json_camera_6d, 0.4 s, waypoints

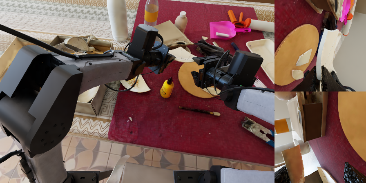R 228 -102 567, -32 -50 81, 9 83 55, 59. L 136 -134 563, 77 -17 62, 29 -77 -57, 8. Camera 561, 0 -45 -89
{"right": {"position": [0.228, -0.102, 0.567], "rotation": [0.942, -0.253, 0.221, 0.094, 0.830, 0.549], "gripper": 0.059}, "left": {"position": [0.136, -0.134, 0.563], "rotation": [-0.570, -0.619, 0.541, 0.291, -0.767, -0.571], "gripper": 0.008}}

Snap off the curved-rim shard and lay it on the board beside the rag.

{"right": {"position": [0.227, -0.122, 0.555], "rotation": [0.939, -0.279, 0.202, 0.099, 0.781, 0.617], "gripper": 0.060}, "left": {"position": [0.135, -0.132, 0.563], "rotation": [-0.570, -0.621, 0.538, 0.297, -0.766, -0.570], "gripper": 0.000}}
